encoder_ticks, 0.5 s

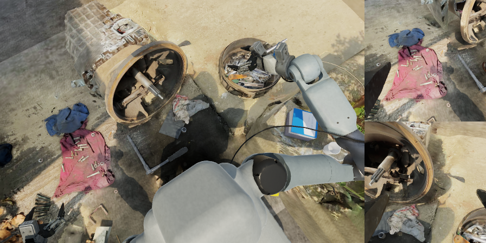R joints -132 30 103 112 65 -34 -34, 421 -462 559, 77 30 -56, 36 -93 -1, 101. L joints 134 -51 -111 -123 -51 35 52, 299 441 550, 74 -32 -59, -40 -92 -1, 101. Camera 88 10 1462, 23 -15 -96, -54 -84 0
552,2384,3221,3324,2785,1659,1663,101,3572,1472,782,646,1470,2444,2645,101

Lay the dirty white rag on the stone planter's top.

508,2362,3130,3375,2892,1706,1847,95,3572,1472,782,646,1470,2444,2645,101
